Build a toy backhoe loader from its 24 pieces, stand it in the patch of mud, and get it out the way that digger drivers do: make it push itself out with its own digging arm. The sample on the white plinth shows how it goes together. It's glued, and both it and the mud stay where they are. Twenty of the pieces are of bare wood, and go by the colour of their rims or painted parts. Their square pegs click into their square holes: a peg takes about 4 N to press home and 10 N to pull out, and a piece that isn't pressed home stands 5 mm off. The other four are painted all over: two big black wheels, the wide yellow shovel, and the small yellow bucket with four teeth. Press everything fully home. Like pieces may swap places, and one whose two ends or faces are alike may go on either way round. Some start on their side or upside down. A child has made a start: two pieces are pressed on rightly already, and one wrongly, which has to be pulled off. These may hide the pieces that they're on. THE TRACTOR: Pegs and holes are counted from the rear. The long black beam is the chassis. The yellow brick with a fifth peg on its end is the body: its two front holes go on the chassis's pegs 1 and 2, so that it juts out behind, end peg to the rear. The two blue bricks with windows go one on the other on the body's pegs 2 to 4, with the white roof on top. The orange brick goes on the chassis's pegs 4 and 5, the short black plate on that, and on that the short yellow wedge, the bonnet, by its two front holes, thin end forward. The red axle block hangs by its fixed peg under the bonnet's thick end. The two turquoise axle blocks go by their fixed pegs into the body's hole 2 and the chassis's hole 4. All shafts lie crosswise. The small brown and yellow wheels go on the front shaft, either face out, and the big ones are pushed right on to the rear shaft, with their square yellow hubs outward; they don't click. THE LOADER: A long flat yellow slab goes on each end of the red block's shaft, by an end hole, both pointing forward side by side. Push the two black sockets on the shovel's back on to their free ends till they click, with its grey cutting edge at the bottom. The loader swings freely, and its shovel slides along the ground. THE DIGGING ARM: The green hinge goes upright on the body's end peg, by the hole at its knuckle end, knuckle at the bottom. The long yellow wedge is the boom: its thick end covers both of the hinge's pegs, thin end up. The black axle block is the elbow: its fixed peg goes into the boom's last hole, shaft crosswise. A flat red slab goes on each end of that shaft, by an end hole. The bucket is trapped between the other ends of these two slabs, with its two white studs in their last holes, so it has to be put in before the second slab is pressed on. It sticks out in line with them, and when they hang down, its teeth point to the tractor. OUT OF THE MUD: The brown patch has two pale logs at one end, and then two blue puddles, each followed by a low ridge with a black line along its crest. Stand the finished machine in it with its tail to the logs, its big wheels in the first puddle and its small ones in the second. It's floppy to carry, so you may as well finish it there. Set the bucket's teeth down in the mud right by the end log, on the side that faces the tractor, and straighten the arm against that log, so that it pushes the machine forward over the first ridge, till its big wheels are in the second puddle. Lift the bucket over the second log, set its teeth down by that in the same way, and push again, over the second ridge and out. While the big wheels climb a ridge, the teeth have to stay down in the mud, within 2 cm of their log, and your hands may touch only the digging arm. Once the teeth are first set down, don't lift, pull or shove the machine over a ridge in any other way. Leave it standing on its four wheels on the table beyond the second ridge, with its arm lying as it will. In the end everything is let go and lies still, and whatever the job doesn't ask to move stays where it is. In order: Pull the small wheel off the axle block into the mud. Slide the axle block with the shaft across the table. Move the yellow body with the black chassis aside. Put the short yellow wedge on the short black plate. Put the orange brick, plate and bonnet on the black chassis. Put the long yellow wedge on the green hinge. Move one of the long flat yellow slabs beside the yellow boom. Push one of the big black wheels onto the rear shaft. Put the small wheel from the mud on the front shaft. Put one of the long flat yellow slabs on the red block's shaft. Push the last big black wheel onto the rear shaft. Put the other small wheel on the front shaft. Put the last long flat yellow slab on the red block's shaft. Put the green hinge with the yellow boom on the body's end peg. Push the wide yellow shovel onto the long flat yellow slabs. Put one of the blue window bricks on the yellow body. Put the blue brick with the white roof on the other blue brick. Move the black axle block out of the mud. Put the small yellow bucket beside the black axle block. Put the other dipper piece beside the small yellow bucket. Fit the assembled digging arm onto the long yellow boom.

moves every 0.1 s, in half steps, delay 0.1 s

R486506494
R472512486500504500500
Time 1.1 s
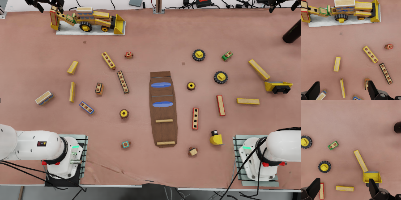C572 R640665402506600496600494503089e638600286 L388661404501600505600500491088e377598282

R448520473500506500500
R426528463502510500500
R434522463502508500500
R432520455504510502485
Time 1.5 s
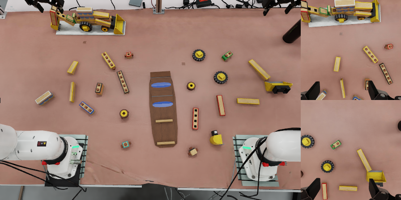C572 R635668401507600495600494501089e638600285 L388661404501600505600500491088e377598282

R431518449504510502485
R425522445504512502486
R436516451504510502500
R432518451504510504500
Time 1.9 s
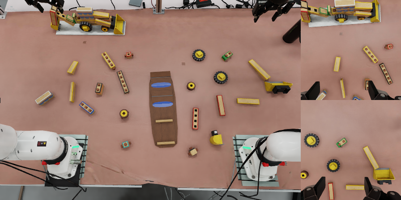C572 R623673396507600495600493497074e636598281 L388661404501600505600500491088e377598282

R431520449504512504500
R423526447502514504500
R438520453502512504500
R434520453502510504500
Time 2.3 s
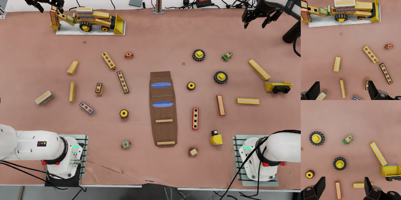C572 R613677391507600495599493493074e634598277 L388661404501600505600500491088e377598282

R430520453504512504500
R423522449504512504500
R438516455504510504500
R436518451504510504500
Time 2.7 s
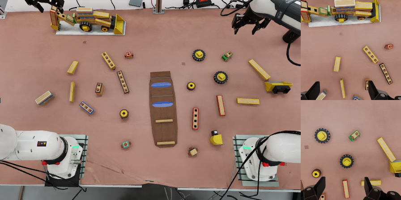C572 R605680387506600496599493489074e633597275 L388661404501600505600500491088e377598282

R434518451504512504500
R425522447502514504500
R438516455502512504500
R436518455502510504500
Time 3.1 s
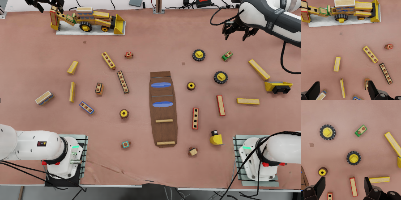C572 R593685381506600496599493485074e632597273 L388661404501600505600500491088e377598282

R434518453504512504500
R425522449504514504500
R440516455502512504500
R438516453502510504500
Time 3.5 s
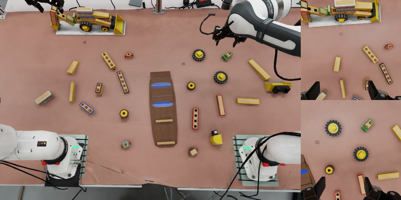C572 R583689376506600496598494481074e631597272 L388661404501600505600500491088e377598282

R436518455502512504500
R426522451502514504500
R440516459502510504500
R436520457502510504500
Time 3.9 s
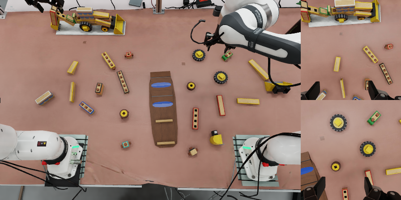C572 R574692371505600497597494477074e629597271 L388661404501600505600500491088e377598282

R432522459502512504500
R422528455502514504500
R436524463500510504500
R432526463500510504500
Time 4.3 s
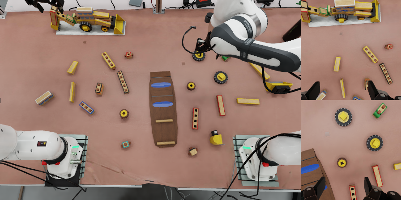C572 R566695366505600498596495473074e628597271 L388661404501600505600500491088e377598282

R428528465498512504500
R420532461500514504500
R434526469498510504500
R432526467500510502500
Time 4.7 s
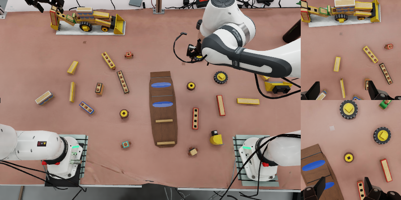C572 R556699360504600498595496469074e627597272 L388661404501600505600500491088e377598282

R430526467500512502500
R420530465500512502500
R436522473500510502500
R432524475502508500500
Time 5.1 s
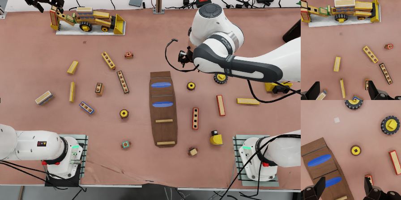C572 R545704353502600497593497464074e624598275 L388661404501600505600500491088e377598282

R430524479502510500500
R420526475504510498500
R434522481502508498500
R430524481502508498500
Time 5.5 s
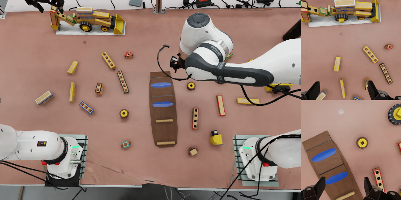C572 R535708348502600497592497460074e621600278 L388661404501600505600500491088e377598282

R426524481502510500500
R418528477504510500500
R432522483504508500500
R430524479502508500500
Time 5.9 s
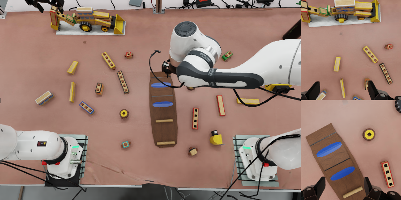C572 R527711344502600497590497457074e618601282 L388661404501600505600500491088e377598282

R426524479502510500500
R418526475504510500500
R432522481504508500500
R426524477502508500500
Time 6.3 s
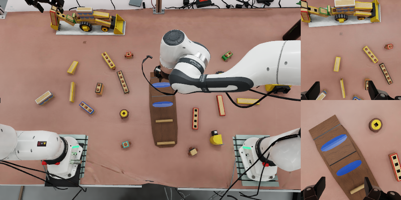C572 R517715339501600497588498453074e614604286 L388661404501600505600500491088e377598282

R424526477502510500500
R414528475504512500500
R430522481504508500500
R426524481502508500500
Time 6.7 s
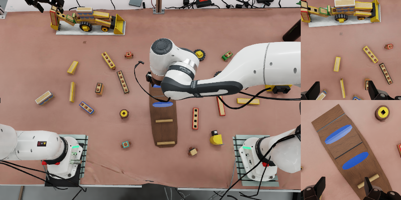C572 R506720333501600498586498449074e608608290 L388661404501600505600500491088e377598282

R424526481502510500500
R416528479504512500500
R432524485504508498500
R428526481504508498500
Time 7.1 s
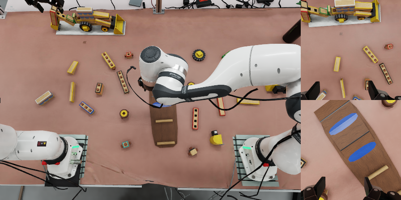C572 R496724328500600497584498446074e602613293 L388661404501600505600500491088e377598282

R426528479504510498500
R418528477504512498500
R436522483502510498500
R432524481502508498500
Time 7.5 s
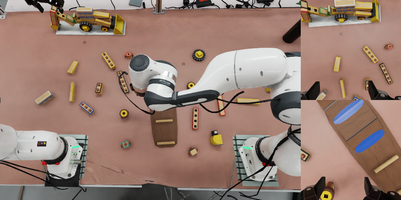C572 R487727324499600498582499443074e596617294 L388661404501600505600500491088e377598282

R430526481504510496500
R422528477504512496500
R436522481504510496500
R432524479504508496500
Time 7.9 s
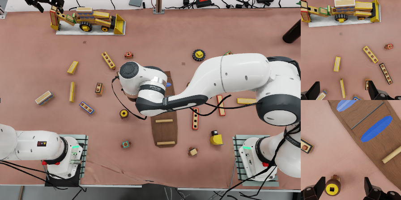C572 R477731320499600498580499439074e588624295 L388661404501600505600500491088e377598282

R432524483504510496500
R432522483504510498500
R446516491504508498500
R454516494504506498500
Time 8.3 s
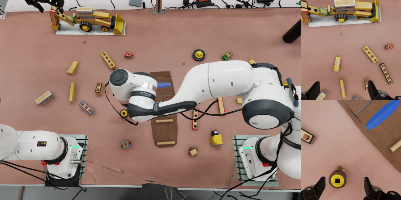C572 R468735315499600498577499436074e581631294 L388661404501600505600500491088e377598282

R462512496504506496500
R466510498504506496500
R468508498504506496500
R476504500506506498500
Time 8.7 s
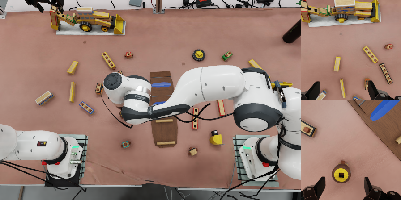C572 R461738312499600498576499435074e576637293 L388661404501600505600500491088e377598282

R480504502506506498500
R482502502506504498500
R482502502504504496500
R484502502504504496500
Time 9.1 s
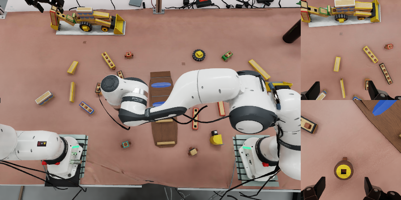C572 R459739311499600498575500434074e574639292 L388661404501600505600500491088e377598282

R484502502504504496500
R484504502504504498500
R488502504504504498500
R492500506504504498500
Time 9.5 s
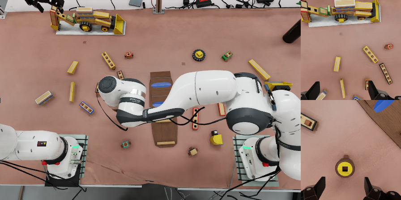C572 R457740310499600498575499433074e572641291 L388661404501600505600500491088e377598282

R496498506504502496500
R498498508506502496500
R498496506506502496500
R498498506506502498500
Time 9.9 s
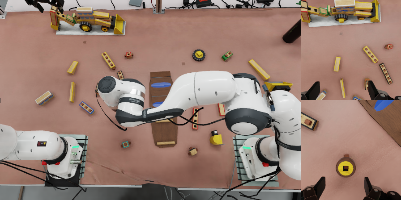C572 R456740310499600498574499433074e572643291 L388661404501600505600500491088e377598282

R498498504
hold
hold
hold
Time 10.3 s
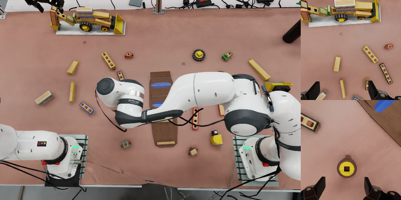C572 R456740310500600500574500432074e571643291 L388661404501600505600500491088e377598282

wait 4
R502508500
R502516500
R502536500
R502550502
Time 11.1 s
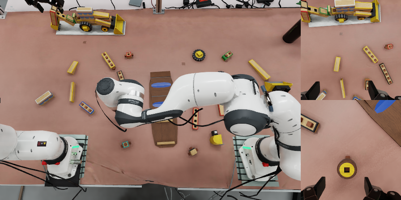C572 R456741311500600500574500432074e571644291 L388661404501600505600500491088e377598282

R500558502
R498558500
R496548500500498502500
R496538498
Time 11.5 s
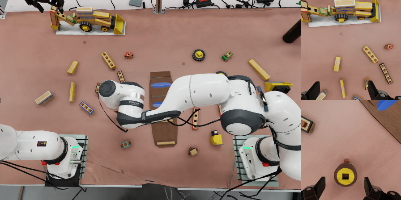C572 R457748311501600500574499432074e570646291 L388661404501600505600500491088e377598282

R494528500
R492520500
R492516502
R492516502
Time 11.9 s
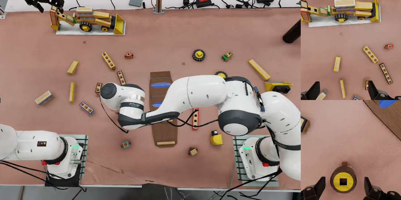C572 R457754311502600500574498433074e569649291 L388661404501600505600500491088e377598282

R492516502
R492516502
R492514502
R492508502
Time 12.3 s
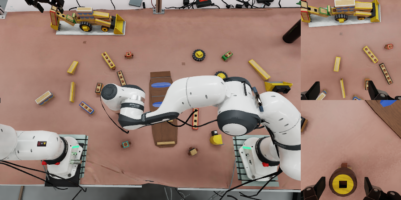C572 R457756311502600500574498433074e569650292 L388661404501600505600500491088e377598282

R490504502
R490502500
R490500500
R492502500
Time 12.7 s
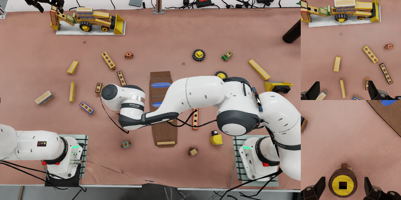C572 R457757311502600500574499433074e569650292 L388661404501600505600500491088e377598282

R494502502
R498502502
hold
hold
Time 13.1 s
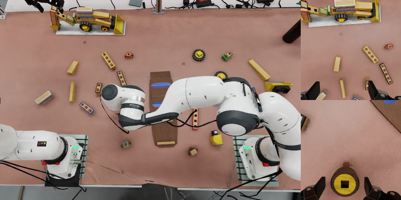C572 R456757311500600500574500433074e568651292 L388661404501600505600500491088e377598282

hold
hold
R502500498498500500460
R502500498498500500460
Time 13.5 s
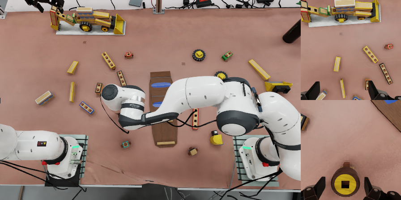C572 R456757311500600500574500433074e568651292 L388661404501600505600500491088e377598282

R502500498498500500460
R502500498498500500460
R502500498498500500460
R502500498498500500460
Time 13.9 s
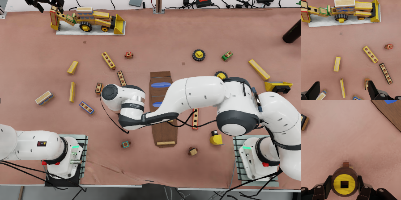C572 R456757311500600500574500433051e568651292 L388661404501600505600500491088e377598282

R502500498498500500460
hold
hold
hold
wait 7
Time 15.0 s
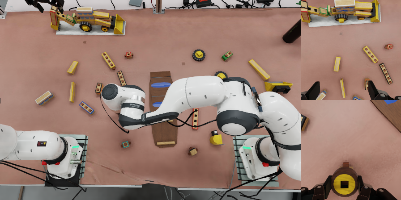C572 R456757311500600500574500432051e569651292 L388661404501600505600500491088e377598282

hold
R502484498 L516506498502504498500
R502468498 L530514494502506494500
R514450516496504498490 L556524491504512490500
R528432532492508498490 L578532487508518484500
R532436534492508496490 L568526485508518486500
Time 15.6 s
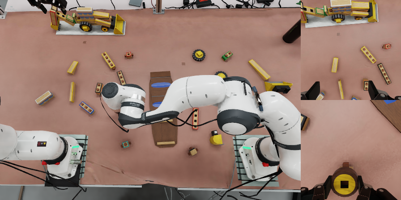C572 R456756311499600499574500432051e569650292 L390663404502600505599499489088e378598282

R544440548488512496490 L572526479508518486465
R553450553484514494490 L574524473508520484465
R561456561482518494490 L584526469510522482465
R550466546486514494490 L564518471508516486481
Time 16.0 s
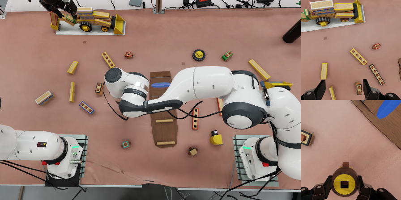C572 R460748318500600492569495428051e573646296 L402669404509599507598492481072e379597281

R550466546484514496490 L566520471510516486500
R550464546482514496490 L570520471510518484500
R555460553480516496490 L580524471512522480500
R546464542486512498490 L562518473508516484500
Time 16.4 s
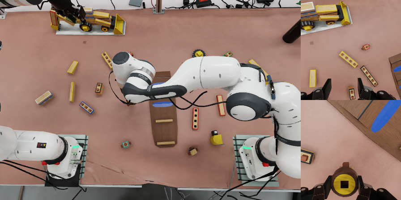C572 R468744328500598482562486423051e578644302 L414674402518598509595485471053e380597278

R546460546486512500490 L564520471508516486500
R548460548484514500490 L570520473510518484500
R555458553480516500490 L582522473512522482500
R546464542484512500490 L562516475510516486500
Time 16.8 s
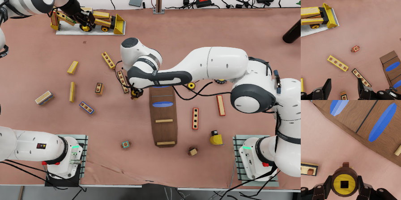C572 R474741337497596473556479420051e582643308 L425679400526596510590479463053e381597278

R548462546484512502490 L562518473510516486500
R548462548482512504490 L568518475510518484500
R551458555480514506490 L580524473510520482500
R544464542484510504490 L562518477508516486500
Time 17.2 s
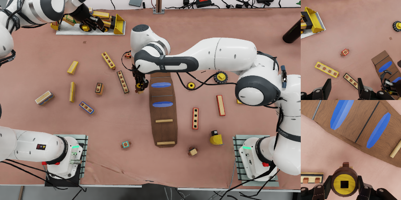C572 R481737346492593464551473418051e588642312 L436683397534594511585475454053e382597277

R546464546484512506490 L566522479510516486500
R546462546484512508490 L570524483510518484500
R549458554482514510490 L582530485510520482500
R544464540486510508490 L566526489508516486500
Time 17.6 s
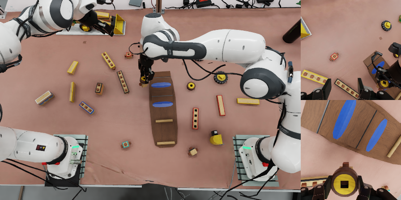C572 R486734353486590458547469418051e593642317 L445686395540591511580471447053e382597277

R546464544486512510490 L570530491508516486500
R548462546484512512490 L576532493508518484500
R551460553484514514490 L586534493510520482500
R544466540486510510490 L568528495508516486500
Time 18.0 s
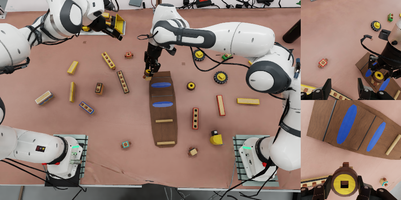C572 R493730363475584452543465417051e600641321 L457691392548587510572467439053e384598279

R546466542488510510490 L570530495508516486500
R546464544486510514490 L574530493508516484500
R547462552486512516490 L586534493510518480500
R540468540488510514490 L570528495508514484500
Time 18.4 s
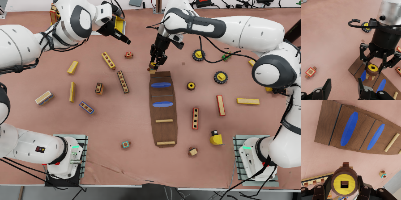C572 R500726372465578448541463417051e606641325 L467696390555583508564464432053e386599283

R540470540488510514490 L572530497508516486500
R536472538490510516490 L576530497510518484500
R538470542488510518490 L590530497510520482500
R530478532492508514490 L574522503508514484500
